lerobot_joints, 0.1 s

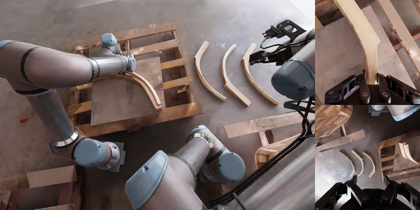R joints 44 -126 111 -95 -71 -42, 375 -380 632, 47 -2 -88, 1 100 -2, 87. L joints 78 -62 108 -139 -91 -267, 598 312 218, 4 -3 -100, 97 -25 5, 35. Camera -15 -36 1079, 38 8 -92, 10 -99 -5
{"right_j1.pos": 43.7, "right_j2.pos": -126.0, "right_j3.pos": 110.6, "right_j4.pos": -95.2, "right_j5.pos": -71.2, "right_j6.pos": -41.9, "right_grip.pos": 100, "left_j1.pos": 78.2, "left_j2.pos": -61.9, "left_j3.pos": 108.2, "left_j4.pos": -139.2, "left_j5.pos": -90.8, "left_j6.pos": -266.7, "left_grip.pos": 40}

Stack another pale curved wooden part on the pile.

{"right_j1.pos": 43.7, "right_j2.pos": -126.0, "right_j3.pos": 110.6, "right_j4.pos": -95.2, "right_j5.pos": -71.2, "right_j6.pos": -41.9, "right_grip.pos": 100, "left_j1.pos": 78.0, "left_j2.pos": -60.7, "left_j3.pos": 109.1, "left_j4.pos": -141.4, "left_j5.pos": -90.8, "left_j6.pos": -266.9, "left_grip.pos": 0}
